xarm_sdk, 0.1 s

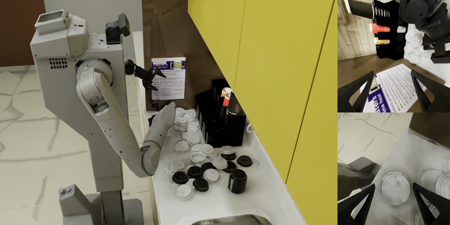R 304 183 46, -29 48 -83, 87 49 -1, 89. L 335 232 300, 84 0 -55, -55 0 -84, 89. Camera 126 -1529 1305, 12 82 -56, 99 -15 0
right.set_servo_cartesian([303.9, 182.7, 46.1, -179.0, -34.1, 119.0])
right.set_gripper_position(840)
left.set_servo_cartesian([335.0, 231.6, 300.2, -123.3, 0.1, -90.1])
left.set_gripper_position(838)

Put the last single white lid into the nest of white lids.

right.set_servo_cartesian([310.0, 174.0, 76.9, -179.5, -34.1, 118.9])
right.set_gripper_position(789)
left.set_servo_cartesian([335.0, 231.6, 300.1, -123.3, 0.1, -90.1])
